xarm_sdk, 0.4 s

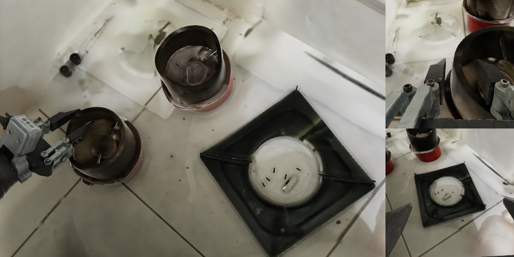R 246 -244 255, 65 41 -64, 54 -84 0, 101. L 367 199 103, 75 -38 -53, -47 -88 -3, 32. Camera 182 -157 861, 25 21 -94, 22 -96 -16
right.set_servo_cartesian([246.1, -244.0, 254.6, -180.0, -49.9, 32.4])
right.set_gripper_position(850)
left.set_servo_cartesian([367.0, 199.4, 103.4, -176.4, -57.8, -31.3])
left.set_gripper_position(271)

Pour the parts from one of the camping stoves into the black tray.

right.set_servo_cartesian([246.2, -244.0, 254.7, -180.0, -49.9, 32.4])
left.set_servo_cartesian([368.8, 200.0, 131.1, -176.2, -57.9, -31.4])
left.set_gripper_position(283)
